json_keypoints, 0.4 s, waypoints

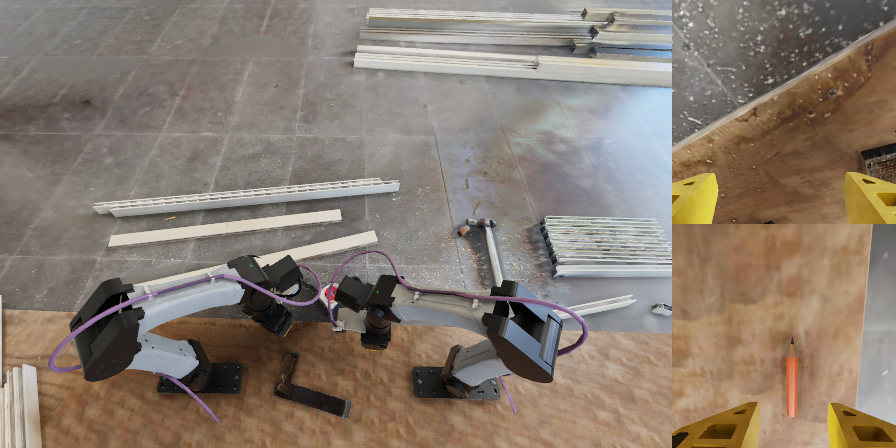R 101 -114 51, -1 3 -100, 100 -10 -1, 30. L 129 145 67, -1 0 -100, -52 -86 0, 61. Camera -156 -41 910, 57 3 -82, 2 -100 -2
{"right": {"points": [102.6, -117.6, 171.2, 76.5, -111.2, 51.7, 126.0, -116.1, 50.9]}, "left": {"points": [130.2, 144.9, 187.0, 108.4, 110.6, 67.0, 150.5, 180.0, 66.9]}}

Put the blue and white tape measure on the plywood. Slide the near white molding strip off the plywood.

{"right": {"points": [145.2, -88.5, 198.6, 109.6, -74.5, 78.8, 179.3, -102.8, 78.4]}, "left": {"points": [192.1, 166.1, 194.8, 161.5, 139.1, 74.8, 222.1, 193.3, 74.7]}}
